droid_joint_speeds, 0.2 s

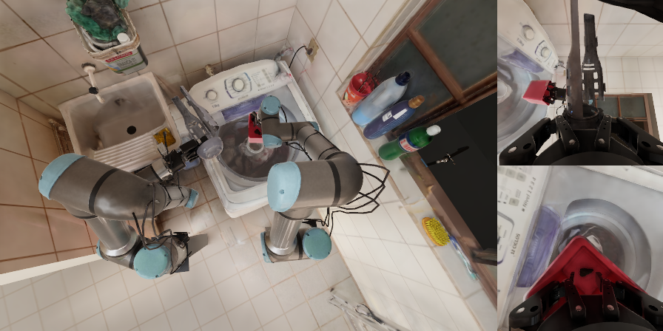R joints 89 -66 114 -145 -87 -128, 566 -161 -96, 11 5 -99, -78 -61 -12, 48. L joints 65 -64 144 -260 -126 -270, 418 82 156, 49 -87 -1, 0 0 100, 65. Camera 102 -8 993, 24 -7 -97, -10 -99 5

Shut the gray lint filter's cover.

[-0.01, -0.42, -0.10, 0.52, 0.00, -0.01, 0.46, 0.00, 0.00, 0.00, 0.00, 0.00, 0.00, 0.73]
